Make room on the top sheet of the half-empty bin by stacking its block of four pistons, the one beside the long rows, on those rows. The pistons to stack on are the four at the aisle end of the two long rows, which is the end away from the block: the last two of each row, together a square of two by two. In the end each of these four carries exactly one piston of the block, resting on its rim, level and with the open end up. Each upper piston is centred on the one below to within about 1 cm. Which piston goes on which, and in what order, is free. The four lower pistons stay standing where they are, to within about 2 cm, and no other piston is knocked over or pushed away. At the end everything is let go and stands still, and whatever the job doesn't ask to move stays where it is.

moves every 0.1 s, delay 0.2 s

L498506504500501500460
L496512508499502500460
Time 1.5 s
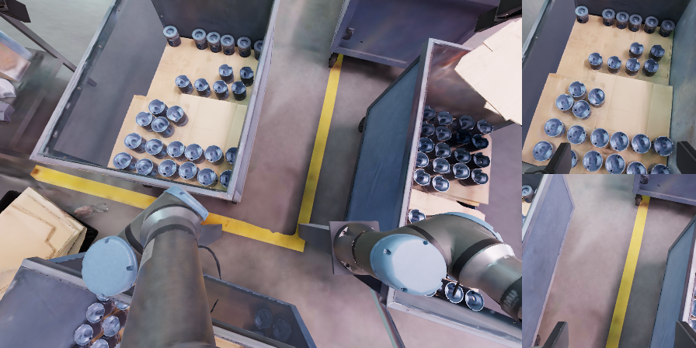C577 R593558319500589546600501498087 L406555322501587549600498502088

L490529519498505500460
L485541526497507500460
L481555534496511500467
L479559537495514501480
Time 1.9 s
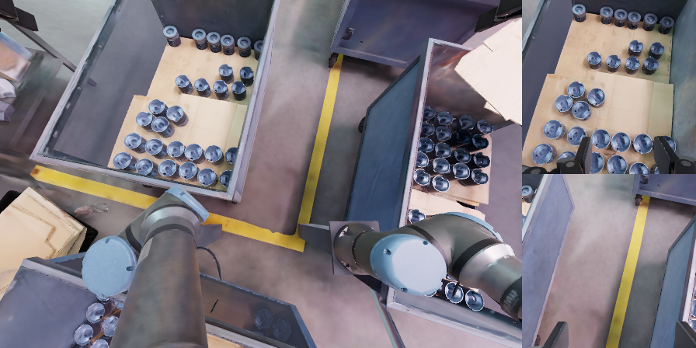C577 R593558319500589546600501498087 L403564327503588547600498497044

L479562539494517501493
L478562539494518501500
L479563539493520502500
L478563539493522503500
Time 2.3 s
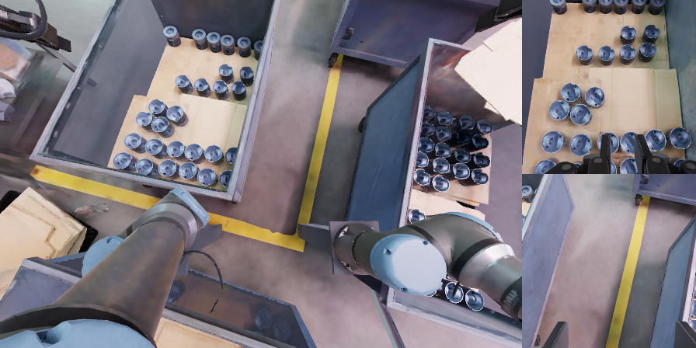C577 R593558319500589546600501498087 L396585341511591540597498477023

L478562540493523504500
L477561540493524504500
L478562540493524504500
L478562539493525505500
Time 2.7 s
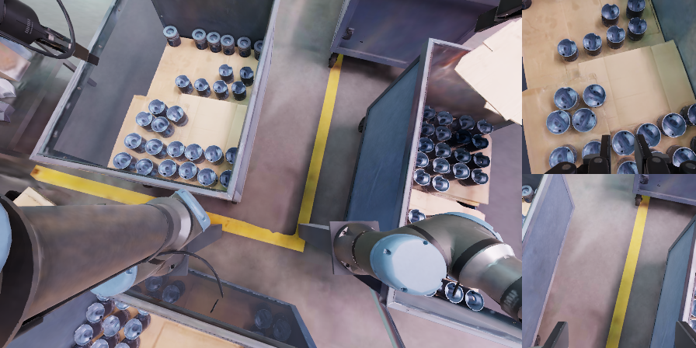C577 R593558319500589546600501497087 L388609355517595527587499451023

L478562539493525506500
L478562539494525507500
L477562540495524507500
L477562540495523506500
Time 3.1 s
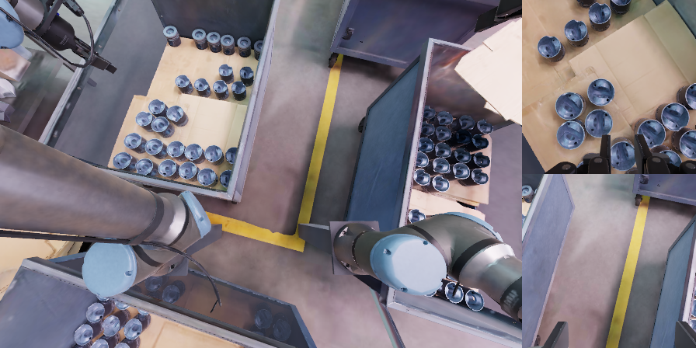C577 R593558319500589546600501497087 L380631370516598513567499426023

L477562540496523507500
L477562540496522507500
L478563539498521507500
L478563538498519506500
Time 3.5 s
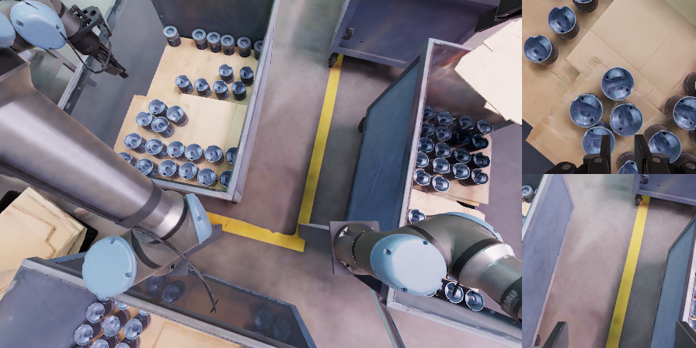C577 R593558319500589546600501497087 L372654384510599504543500410023

L481567534499517505500
L483568531498515505500
L487573524499512504500
L489574520499509504500
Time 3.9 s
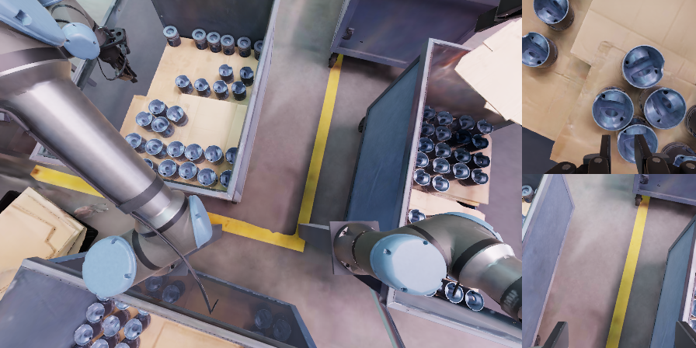C577 R593558319500589546600501497087 L365678397503600500522500402023

L493570513500505502500
L495565509
L498546504
L499532502
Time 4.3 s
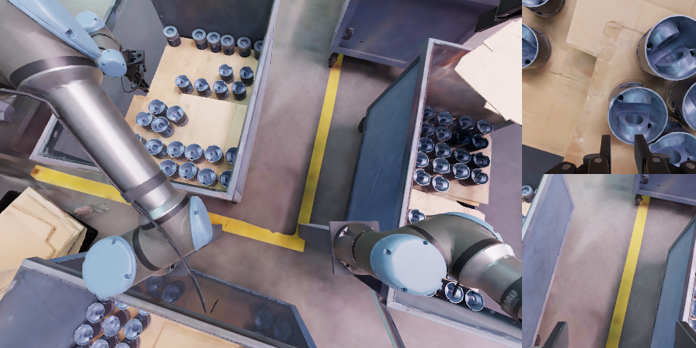C577 R593558319500589546600501497087 L362703403500600500514500401023

L499513501
L500507500
hold
hold
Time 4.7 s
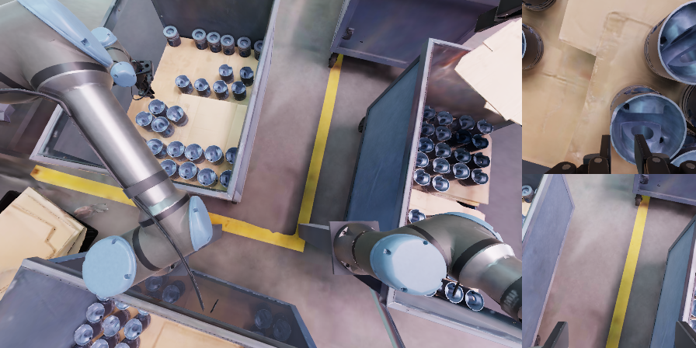C577 R593558319500589546600501497087 L362711403500600500514500401023

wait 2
L498504502
L496507504
L494513506
L494517506
L496525504
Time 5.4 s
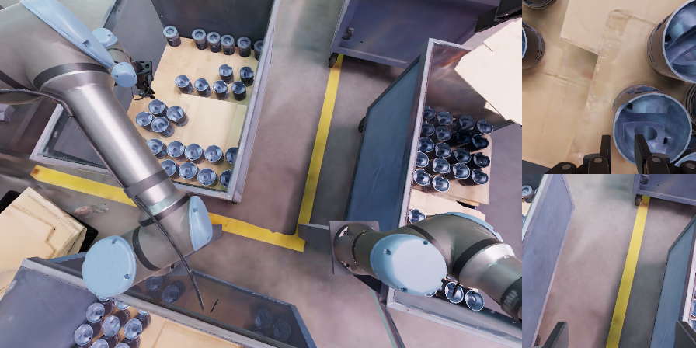C577 R593558319500589546600501497087 L361713404500600500513500401023

L498529502
L499528500
L499524500
L499516500500499500491
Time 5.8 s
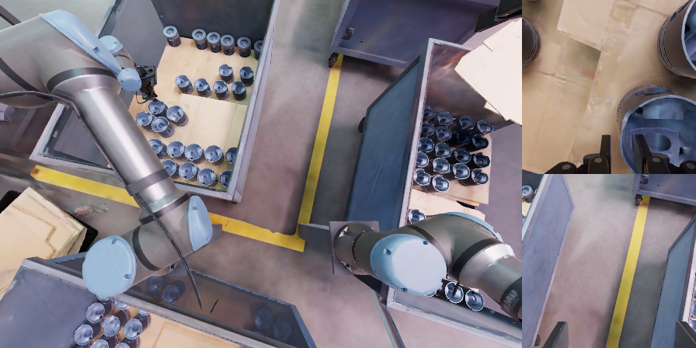C577 R593558319500589546600501497087 L360723405500600500513500401023

L499511501500499500491
L499504501500500500492
hold
hold
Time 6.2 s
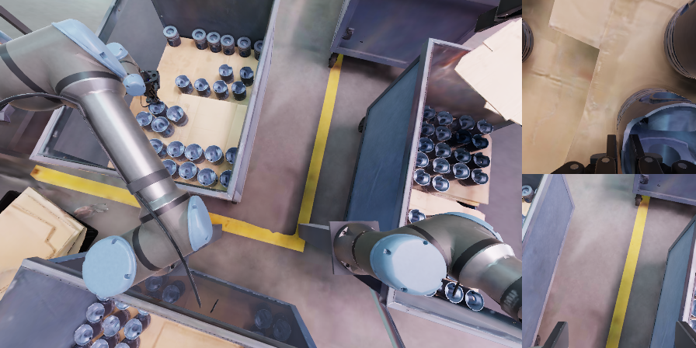C577 R593558319500589546600501497087 L360728405500600500514500401014

hold
hold
L500499500500500500486
L500499500500500500486
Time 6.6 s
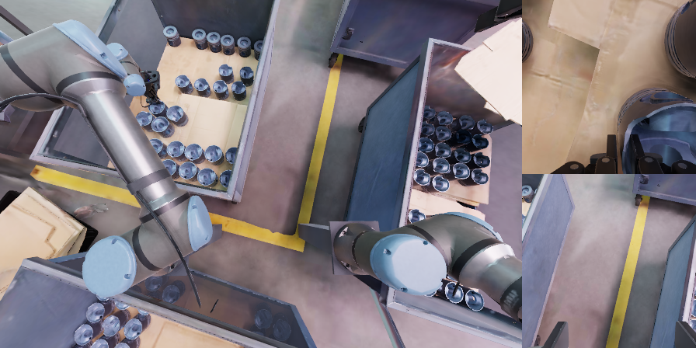C577 R593558319500589546600501497087 L360728405500600500514500401014

L500498500500500500488
L500497500500500500493
L500489500500500500493
L500481500500500500493
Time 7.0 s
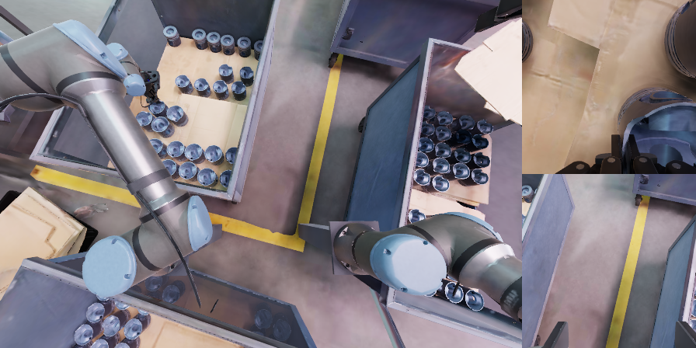C577 R593558319500589546600501497087 L360728405500600499514499401007

L499458501
L499442502
L504435495501496500493
L510441488501493500493
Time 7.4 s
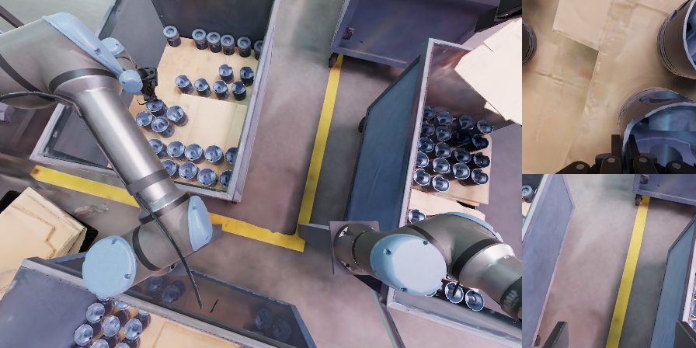C577 R593558319500589546600501497087 L360716405500600499514499401007

L526458468500487500493
L537469456500484500493
L547485444500478500493
L546491442501476501493
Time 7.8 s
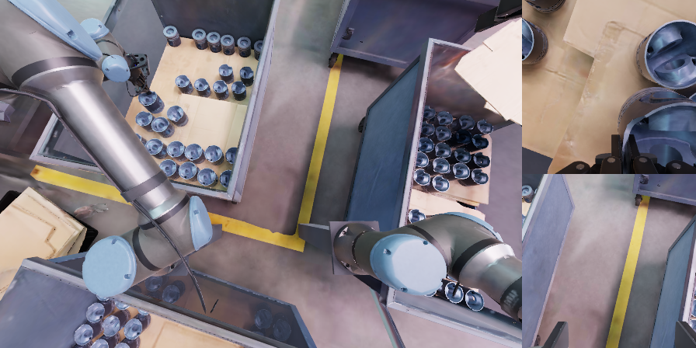C577 R593558319500589546600501497087 L368700395501600499527499404007

L547497439501472501493
L547497438500471501493
L547497438500470500493
L547497437500470500493
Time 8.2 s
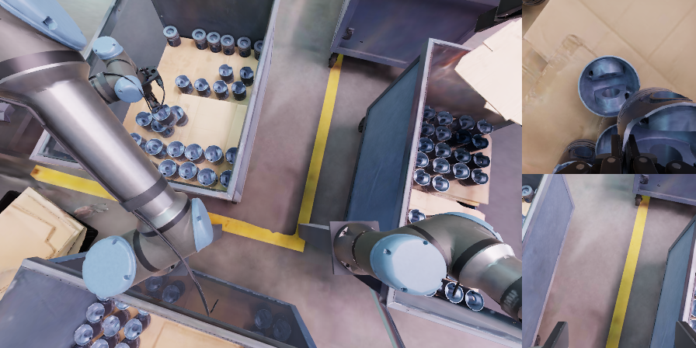C577 R593558319500589546600501497087 L385699372500600500558499419007

L548498436501470500493
L550498435501470500493
L551498435501472500493
L552498436500473500493
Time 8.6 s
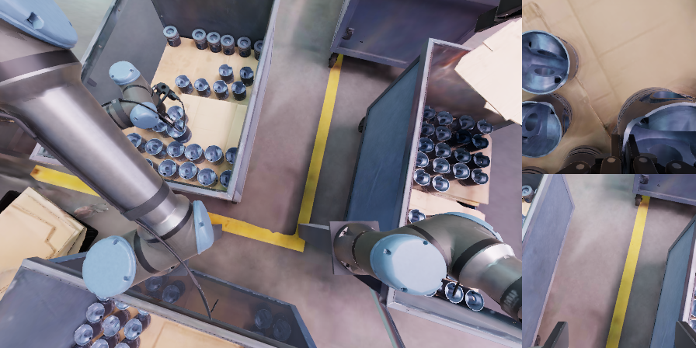C577 R593558319500589546600501497087 L402698348500600500584499446007

L553498437500477500493
L554498437500479501493
L554499438500486501493
L554500440500490500493
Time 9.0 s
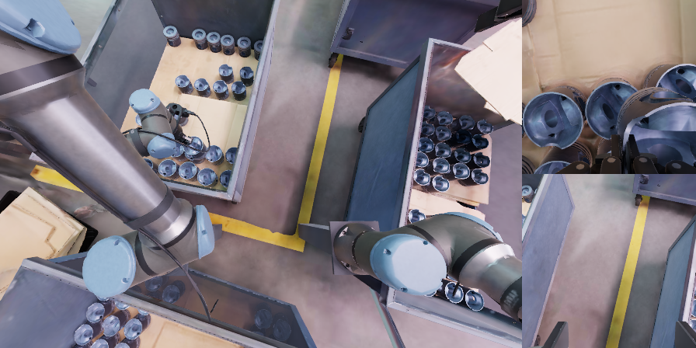C577 R593558319500589546600501497087 L421698324500600500597499475007

L551506446501496500493
L548512451
L534513465
L523510476
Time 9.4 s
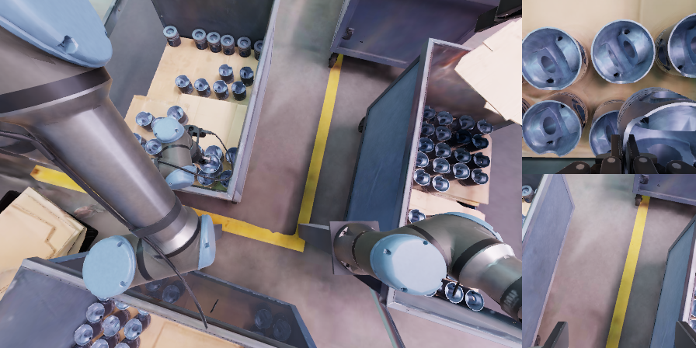C577 R593558319500589546600501497087 L439700303500600500599500484007

L509505491
L504502495
hold
hold
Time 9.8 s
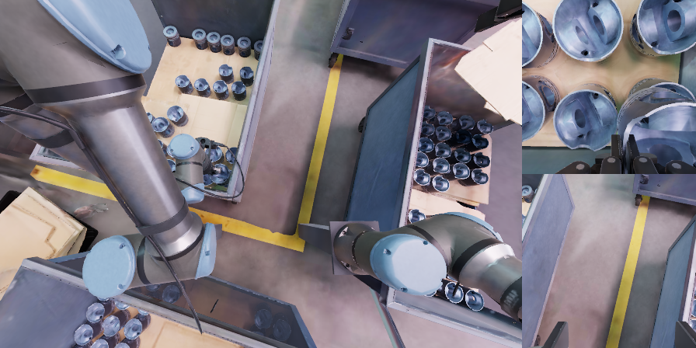C577 R593558319500589546600501497087 L445703297500600500599500484007

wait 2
L507502500
L514504499
L516510499
L512515499
L506515499
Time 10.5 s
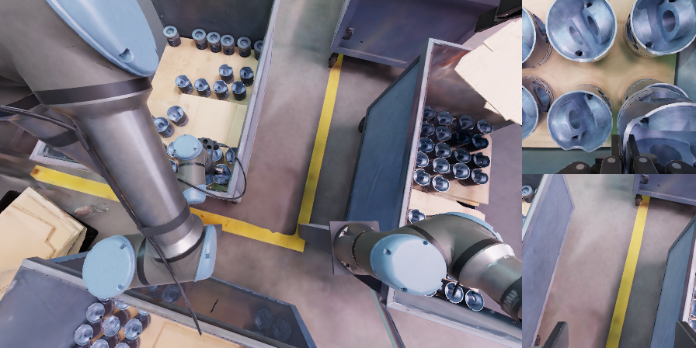C577 R593558319500589546600501497087 L449704297500600500599500484007

L503511499
L501506500499500500516
L501503500499500500516
L500501500500500500516
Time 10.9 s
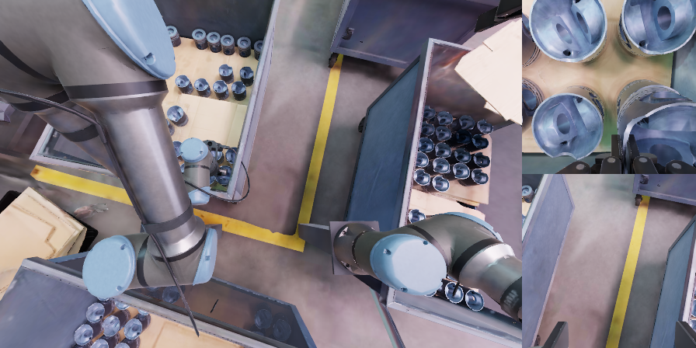C577 R593558319500589546600501497087 L450708297500600500599500484007

L500500500500500500506
hold
hold
hold
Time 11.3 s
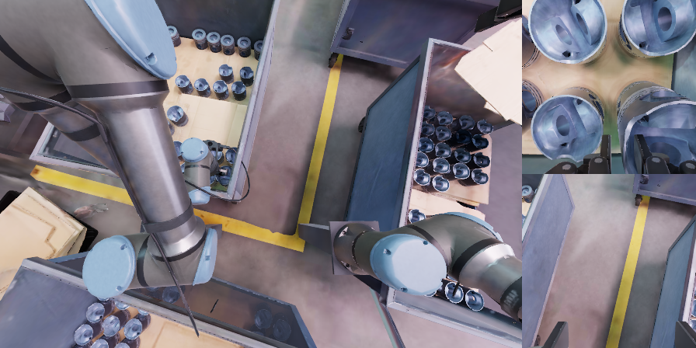C577 R593558319500589546600501497087 L450708296500600499599500484023

hold
hold
L500492500
L500483500
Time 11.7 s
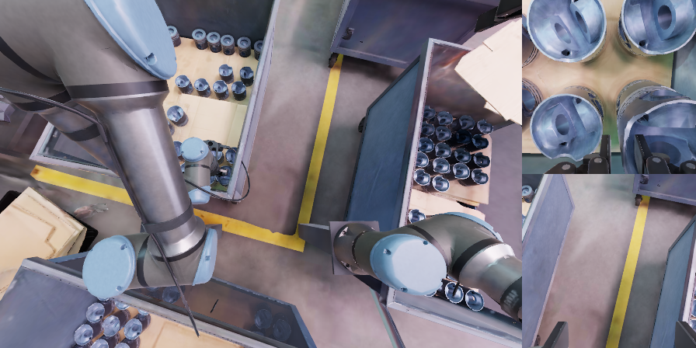C577 R593558319500589546600501497087 L450708297500600500599500484023

L496470505
L492464511
L477473531
L465487546
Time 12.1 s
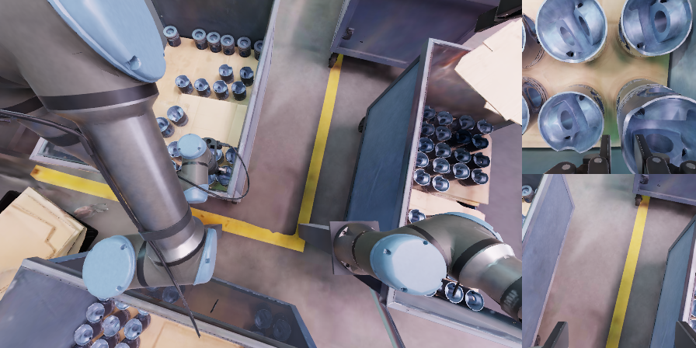C577 R593558319500589546600501497087 L449699298500600500599500484023

L453501561500503500500
L452504563500507500500
L450507566500512500500
L451508564500514500500
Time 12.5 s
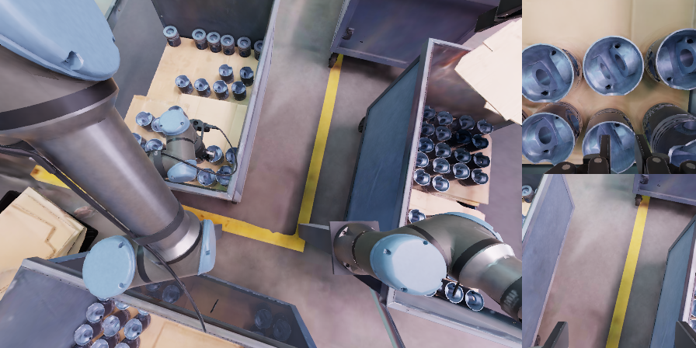C577 R593558319500589546600501497087 L435697318500600500598500480023

L451508564500517500500
L451508564500518500500
L451508565500519500500
L451508564499519500500
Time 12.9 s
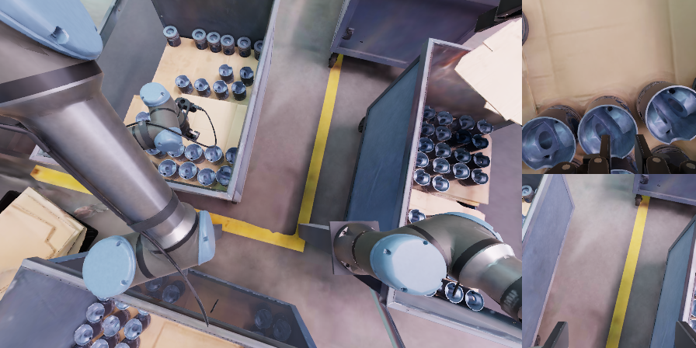C577 R593558319500589546600501497087 L417699342500600500592500460023

L451508564499519500500
L450508563499519500500
L450508564500517500500
L451508564500516500500
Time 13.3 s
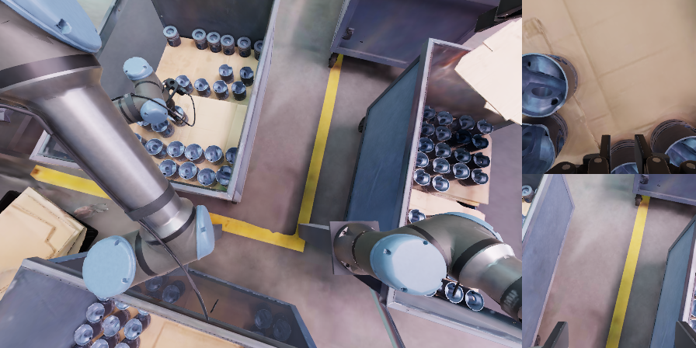C577 R593558319500589546600501497087 L400702367500600500580500439023

L456513558500512500500
L460517552500509500500
L475522532499504500500
L487522516
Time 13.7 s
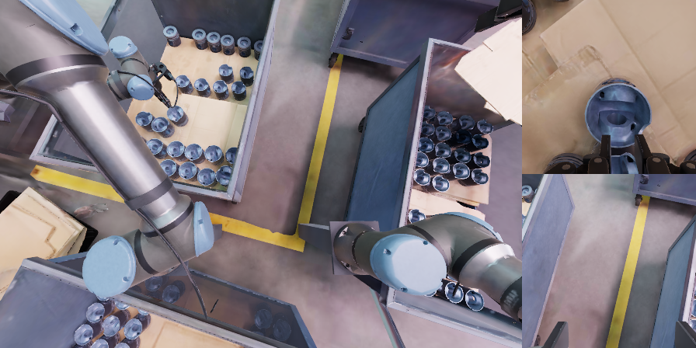C577 R593558319500589546600501497087 L384706389500600500568501427023

L497516501
L498507500
hold
hold
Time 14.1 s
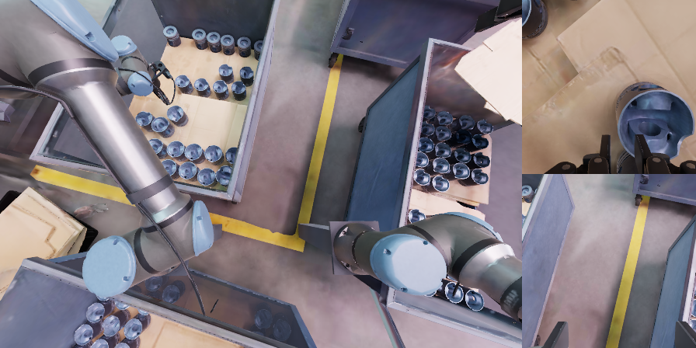C577 R593558319500589546600501497087 L380711393500600500567500426023

L499508499
L499515498
L499528499
L499535499
L499534500
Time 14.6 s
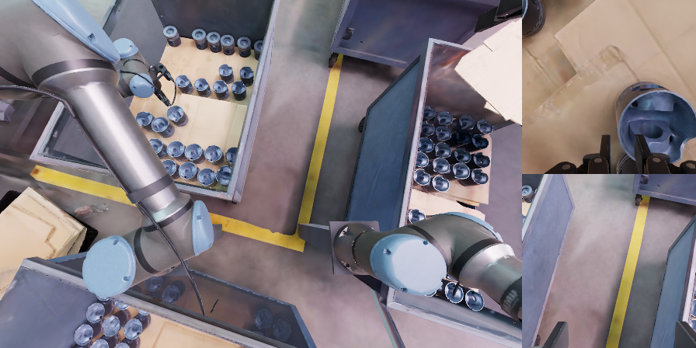C577 R593558319500589546600501497087 L380716393500600500567500426023

L500527500
L500517500500500500491
L500511500500500500491
L500504500500500500492
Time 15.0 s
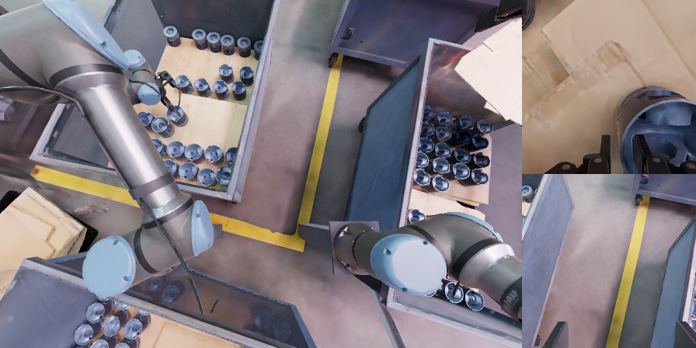C577 R593558319500589546600501497087 L380727393500600499567500426023

L500502500
hold
hold
L500500500500500500486
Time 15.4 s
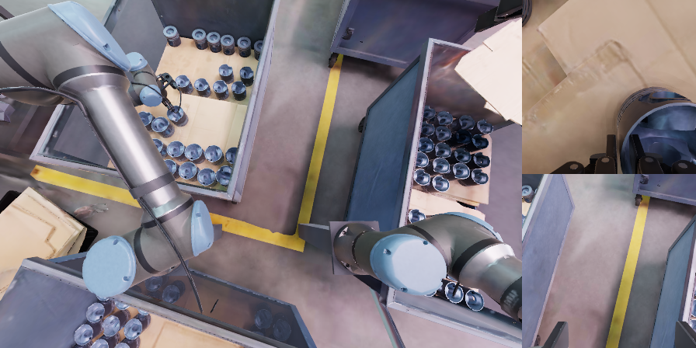C577 R593558319500589546600501497087 L380727393500600500567500426014

L500500500500500500486
L500499500500500500487
L500498500500500499493
L500490500500500499493
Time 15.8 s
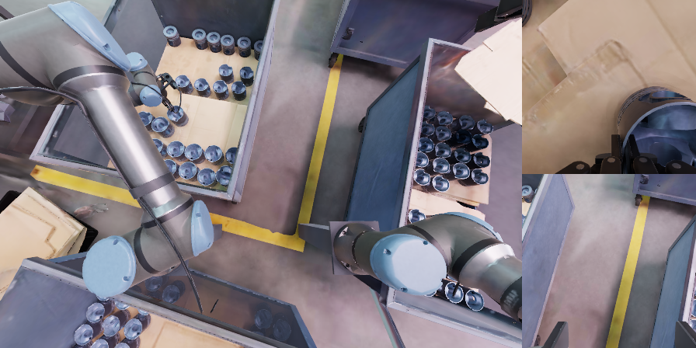C577 R593558319500589546600501497087 L380727393500600500567500426007

L500483500500500500493
L502462499
L504447497
L519438485501497500493
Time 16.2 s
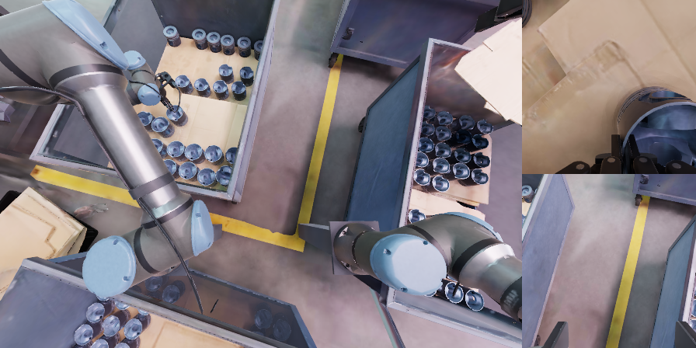C577 R593558319500589546600501497087 L380723392500600499567499426007

L530441475501493500493
L545455461501487500493
L549466457501484500493
L554482450500480500493
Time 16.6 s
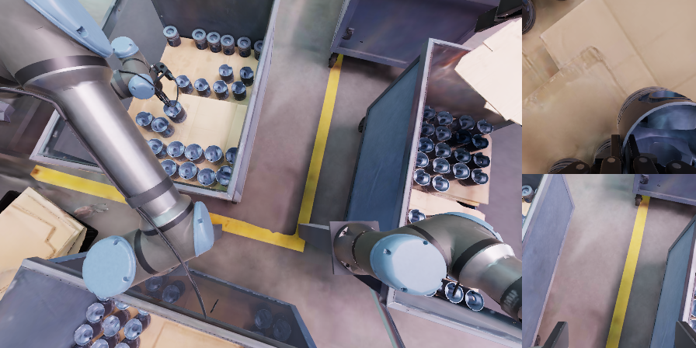C577 R593558319500589546600501497087 L390703383500600499573499432007

L555488450500478500493
L556494448501477501493
L556495448501477501493
L557497447501479500493
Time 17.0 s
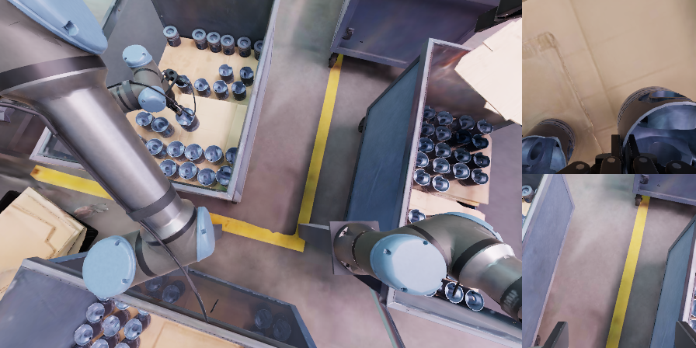C577 R593558319500589546600501497087 L410698364500600499589499454007

L558497448500480500493
L559499449501484500493
L559500451501487500493
L554507457501493500493
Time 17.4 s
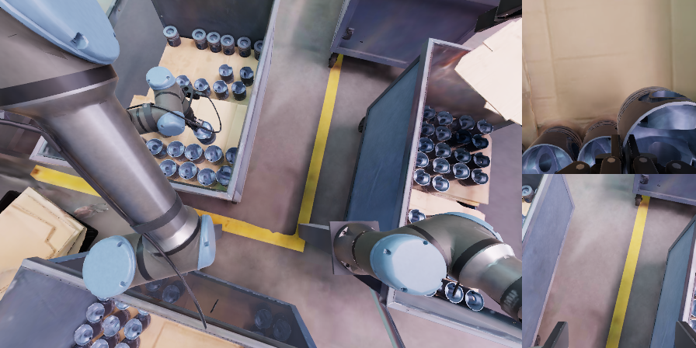C577 R593558319500589546600501497087 L431698343500600499598500478007

L550512462
L535514475
L523511482
L509505494
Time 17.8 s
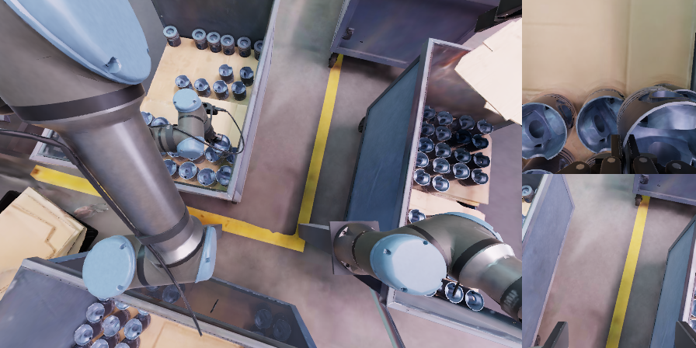C577 R593558319500589546600501497087 L449702329500600500599500484007

L504502497
hold
hold
hold
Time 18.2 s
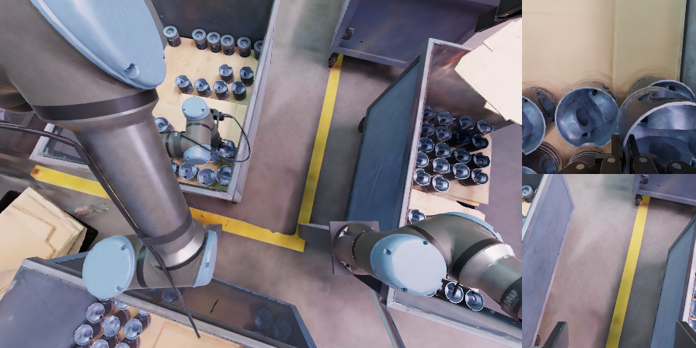C577 R593558319500589546600501497087 L451703327500600500599500484007

hold
L507501501
L514502501
L517508501
L513514501
L507514500
L503510500
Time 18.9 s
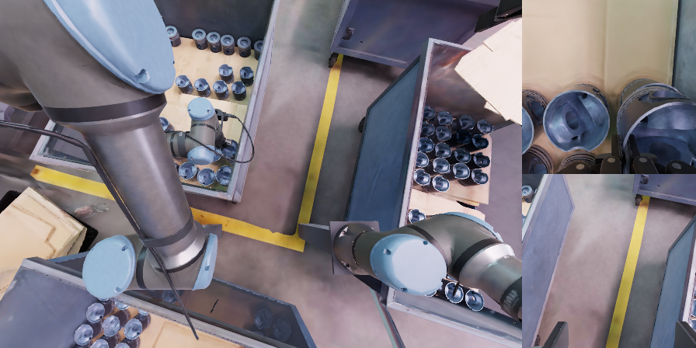C577 R593558319500589546600501497087 L456706327500600500599500484007

L500505500500500500516
L500503500500500500516
L500500501500500500516
L500500500500500500506
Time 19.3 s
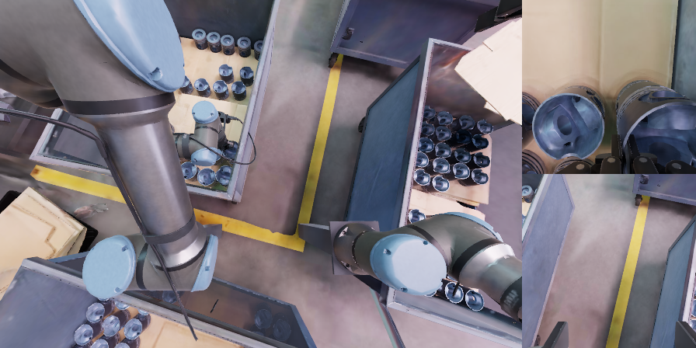C577 R593558319500589546600501497087 L457708327500600500599500484018

hold
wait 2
L500492499
L500485499
L495471503
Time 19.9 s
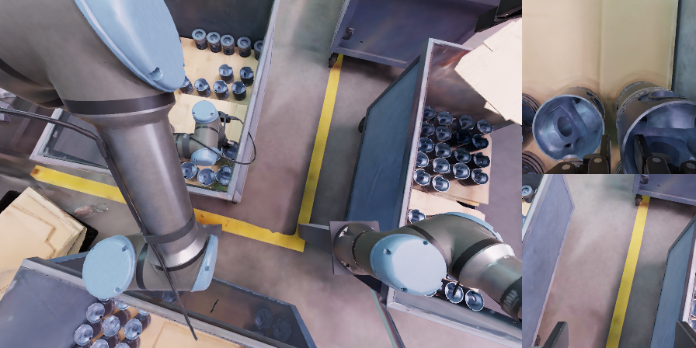C577 R593558319500589546600501497087 L457708327500600500599500484023

L490465506
L471472518500502500500
L455486527500504500500
L439500537500519500500
